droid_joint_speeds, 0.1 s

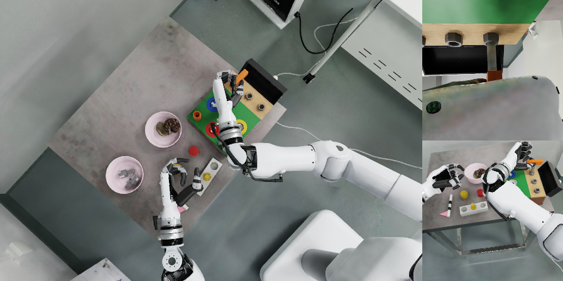R joints -73 10 55 -49 127 -9 80, 624 -141 135, 13 -85 -51, 99 13 4, 16, tips -38 130 188, -45 166 207, -50 121 152, -70 125 143, -91 131 136. L joints -34 28 -7 -92 34 23 -29, 523 138 191, 7 -96 27, 99 4 -12, 24, tips 22 98 202, 22 159 213, 33 118 159, 55 122 155, 77 127 151. Camera 441 145 1001, 12 -11 -99, -69 -73 0

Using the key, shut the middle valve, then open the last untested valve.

[0.15, -0.25, 0.07, -0.54, -0.08, -0.15, -0.02, 1.00, 0.000, 0.000, 0.000, 0.000, 0.000, 0.000, 0.000, 0.000, 0.000, 0.000, 0.000, 0.000, 0.000, 0.000, 0.000, 0.00, 0.00, 0.00, 0.00, 0.00, 0.00, 0.00, 0.70, 0.000, 0.000, 0.000, 0.000, 0.000, 0.000, 0.000, 0.000, 0.000, 0.000, 0.000, 0.000, 0.000, 0.000, 0.000]
